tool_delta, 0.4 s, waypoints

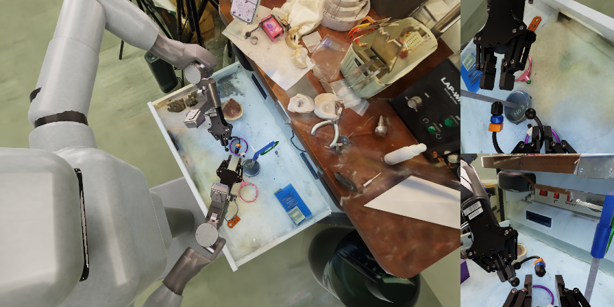R 15 790 179, 31 12 94, 95 0 -31, 27. L -20 826 250, 26 62 -74, -87 48 10, 5. Camera 924, 0 97 25, 100 0 0

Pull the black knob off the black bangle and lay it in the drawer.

R499498527496501501499 L502497500501501501495
